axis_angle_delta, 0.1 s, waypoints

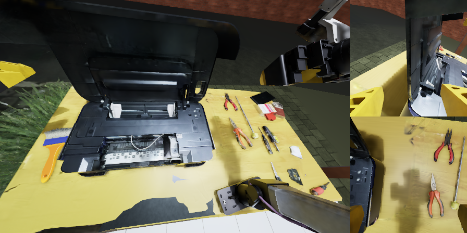R 272 -450 315, 46 0 -89, -3 -100 -1, 94. L 456 204 236, 27 -96 -6, -89 -27 36, 56. Camera 134 -117 454, 47 -22 -86, -24 -96 12

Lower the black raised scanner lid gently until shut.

left position: 0.8 -2.2 0.9; rotation: -0.41 -0.62 -0.67 6.1; gripper: 5.5
